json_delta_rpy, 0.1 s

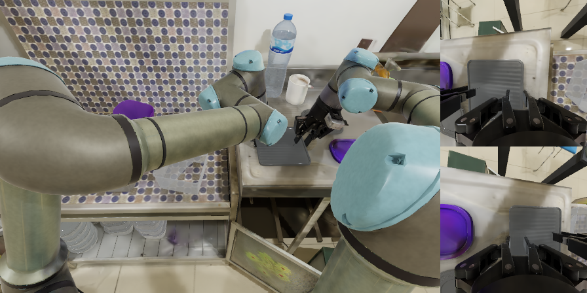R 618 -214 185, -5 25 -97, -17 95 25, 36. L 591 -73 180, 4 -24 -97, -17 95 -25, 35. Camera 3 -8 773, 67 9 -73, 15 -99 2

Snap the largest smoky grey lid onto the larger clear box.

{"right": {"position": {"x": -0.1, "y": 0.2, "z": 6.1}, "grip": 0.40}, "left": {"position": {"x": 0.2, "y": -0.2, "z": 6.1}}}
